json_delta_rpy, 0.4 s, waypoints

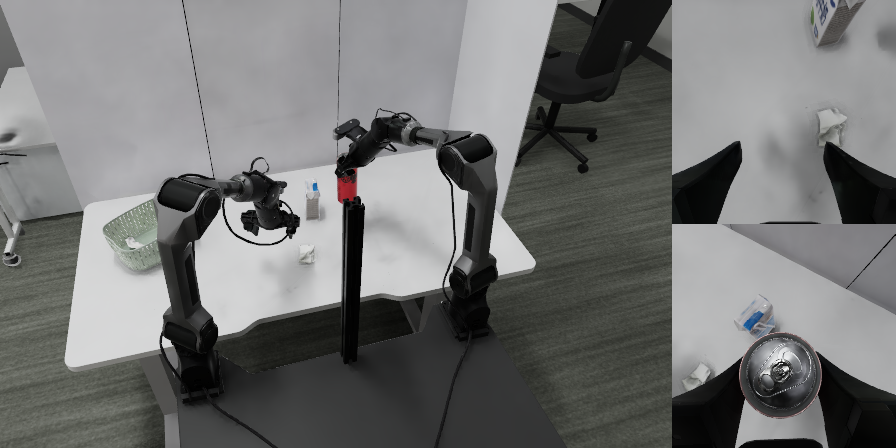R 427 -131 187, 50 31 -81, 54 -84 2, 57. L 311 93 106, 35 -10 -93, -33 -94 -2, 80. Camera -672 180 1013, 72 -18 -67, -25 -97 0

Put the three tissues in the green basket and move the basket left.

{"right": {"position": {"x": 47.2, "y": -5.3, "z": -42.9}, "rotation": {"roll": 0.1, "pitch": 0.5, "yaw": 0.2}, "grip": 0.51}, "left": {"position": {"x": -34.4, "y": -67.6, "z": -19.9}, "rotation": {"roll": -1.5, "pitch": -1.9, "yaw": -2.9}, "grip": 0.82}}
